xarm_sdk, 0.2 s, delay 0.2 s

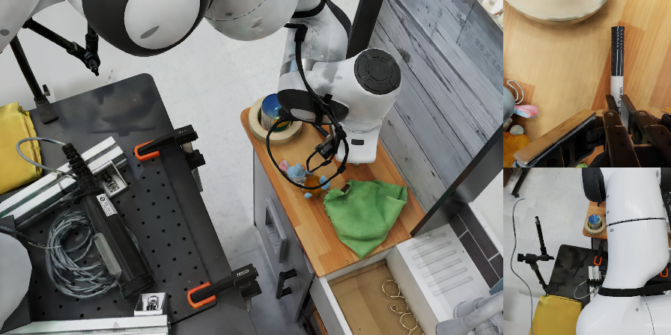R 641 114 22, 8 20 -98, 93 35 15, 11. Camera 297 -308 923, 16 43 -89, 94 -34 0
arm.set_servo_cartesian([641.0, 113.8, 22.2, 171.4, -9.0, 112.0])
arm.set_gripper_position(104)

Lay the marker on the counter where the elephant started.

arm.set_servo_cartesian([648.7, 115.8, 19.1, 171.0, -8.9, 110.9])
arm.set_gripper_position(0)
